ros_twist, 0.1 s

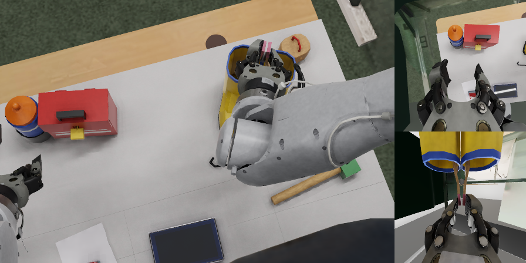R 519 -181 223, 76 -39 -52, 46 89 1, 16. L 440 281 221, 63 -9 -77, -14 -99 0, 58. Camera 193 38 1048, 26 -7 -96, -28 -96 0

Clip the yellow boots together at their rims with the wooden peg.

right_twist: {linear: {x: 0.004, y: 0.004, z: -0.020}, angular: {x: -0.04, y: -0.01, z: 0.03}}
right_gripper: {position: 0.000}
left_twist: {linear: {x: 0.000, y: 0.000, z: 0.000}, angular: {x: 0.00, y: 0.00, z: 0.00}}
left_gripper: {position: 0.059}
